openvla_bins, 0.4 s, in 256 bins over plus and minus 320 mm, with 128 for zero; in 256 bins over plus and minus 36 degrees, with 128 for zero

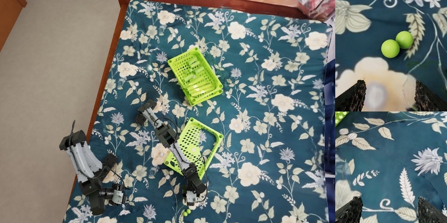R -224 466 1020, 76 30 58, -14 94 -30, 55. L 134 548 1114, -7 95 31, -100 -7 -2, 51. Camera 1265, 0 -29 -96

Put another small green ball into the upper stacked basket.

128 128 128 128 128 128 150 128 128 128 128 129 128 141
